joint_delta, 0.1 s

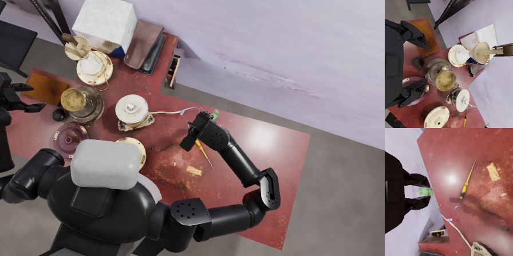R joints -47 -55 58 -121 46 -15 90, 426 -207 170, 33 -11 -94, 31 95 0, 26. L joints 28 35 58 -121 -16 48 -95, 269 546 229, 48 -28 -83, -50 -87 1, 92. Camera 135 -220 1307, 20 7 -98, 33 -95 0

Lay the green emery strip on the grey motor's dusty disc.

R446519536493484344453474
